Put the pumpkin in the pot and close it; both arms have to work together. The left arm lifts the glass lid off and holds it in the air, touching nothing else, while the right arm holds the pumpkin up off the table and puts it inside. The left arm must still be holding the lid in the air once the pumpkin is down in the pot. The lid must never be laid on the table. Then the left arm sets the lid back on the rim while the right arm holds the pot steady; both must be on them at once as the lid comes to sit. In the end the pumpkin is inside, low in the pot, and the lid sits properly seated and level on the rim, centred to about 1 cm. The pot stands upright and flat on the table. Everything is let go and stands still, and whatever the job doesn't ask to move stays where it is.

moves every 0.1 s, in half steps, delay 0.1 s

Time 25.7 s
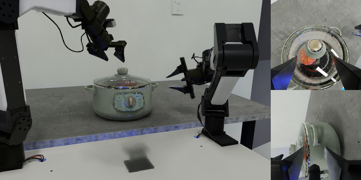C513 R532547491422531554530595489038 L480526484538572559585499447075

hold
hold
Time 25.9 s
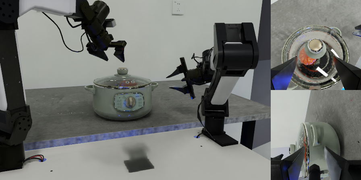C513 R532548491422531554530595489038 L480526484537572559585499447075

hold
hold
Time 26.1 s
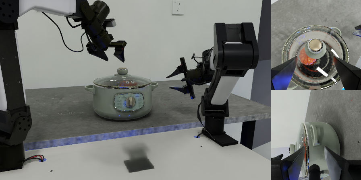C513 R532548491422531554530595489038 L480526484537572559585499447075

hold
hold
